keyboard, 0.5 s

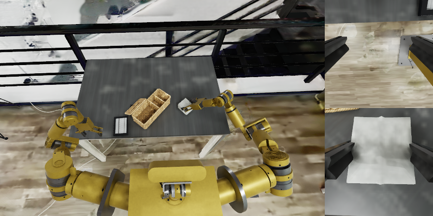R 189 1170 696, -39 82 42, 74 0 68, 75. L -456 1107 420, -1 100 -2, 100 1 1, 91. Camera 1217, 0 87 50, 100 0 0

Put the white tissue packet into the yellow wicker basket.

R> a47 r97 s12 q2 x40
